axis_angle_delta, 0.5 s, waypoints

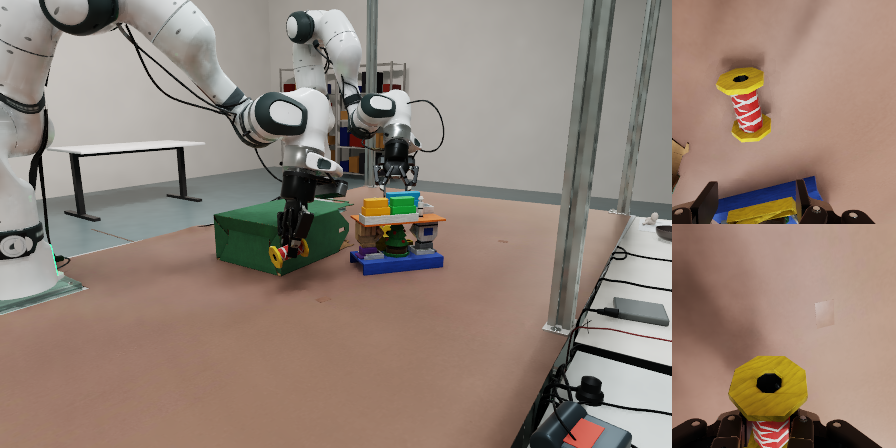R 464 -168 93, 6 -33 -94, 90 -39 20, 29. L 436 358 135, 25 -45 -86, 87 49 -1, 62. Camera 1120 -907 397, -57 79 -24, 81 58 0

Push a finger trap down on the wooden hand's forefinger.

right position: -0.1 3.2 3.8; rotation: 0.41 -0.80 -0.43 17.8; gripper: 0.0
left position: -4.6 2.8 -4.0; rotation: -0.29 -0.23 0.93 6.9; gripper: 6.2
